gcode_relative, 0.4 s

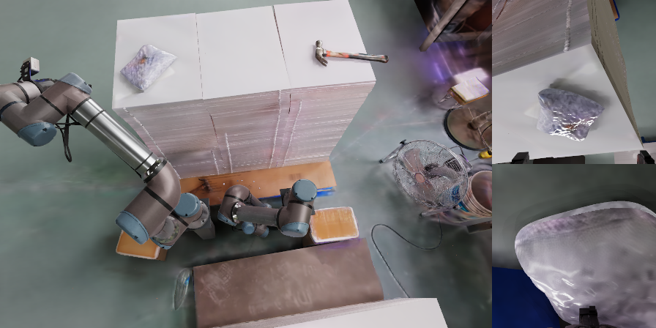R 162 31 80, 70 13 -70, -18 98 0, 0. L 350 541 1312, 67 -37 -64, 44 90 -6, 88. Camera -340 44 2097, 38 -5 -92, -12 -99 0

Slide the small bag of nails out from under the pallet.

T1 G91 G1 X0.0 Y0.0 Z-4.0 A0.0 B0.0 C0.0 S0.0
